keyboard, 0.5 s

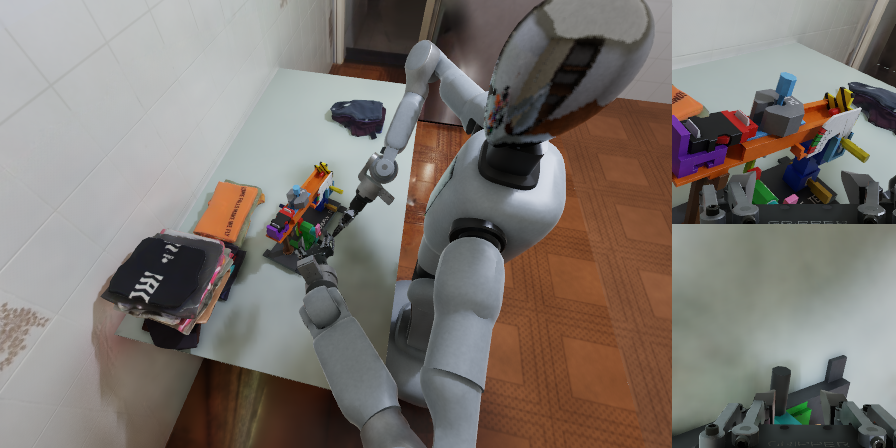R -4 956 611, -56 72 -42, -26 -63 -73, 34. L -68 771 496, -15 38 91, 91 -30 28, 67. Camera 1041, 0 82 57, 100 0 0

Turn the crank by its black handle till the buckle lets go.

R> a5 f11 w6 k5 e4 L> f1 s1
